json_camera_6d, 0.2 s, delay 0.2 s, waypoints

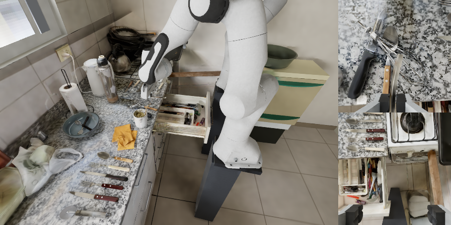R 112 -465 1123, 0 75 66, 23 -64 73, 75. L -119 -107 1018, -8 76 65, 24 -61 75, 7. Camera 694, 0 -75 -67
{"right": {"position": [0.112, -0.465, 1.123], "rotation": [-0.974, -0.155, 0.168, 0.228, -0.644, 0.730], "gripper": 0.075}, "left": {"position": [-0.119, -0.107, 1.018], "rotation": [-0.966, -0.220, 0.136, 0.245, -0.613, 0.751], "gripper": 0.007}}

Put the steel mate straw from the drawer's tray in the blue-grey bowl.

{"right": {"position": [0.112, -0.465, 1.123], "rotation": [-0.972, -0.153, 0.179, 0.236, -0.644, 0.728], "gripper": 0.078}, "left": {"position": [-0.183, -0.097, 1.001], "rotation": [-0.963, -0.204, 0.178, 0.267, -0.624, 0.734], "gripper": 0.003}}
